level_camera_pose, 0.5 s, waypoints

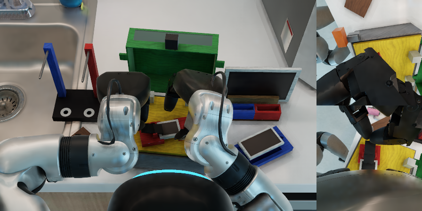R 15 661 452, -56 82 -14, -27 -2 96, 55, tips -43 49 122, -43 112 117, -61 44 48. L -44 646 438, 29 95 -9, 27 1 96, 0, tips 35 86 117, 35 91 113, 60 45 48. Camera 757, -1 81 59, 100 2 0
R504665363444582486473498596055t500500500i500500500m500500500 L489662360529595491527501596000t500500500i500500500m500500500

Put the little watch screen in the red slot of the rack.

R503670363445582486473499596053t500499500 L489669360530595491526501596000
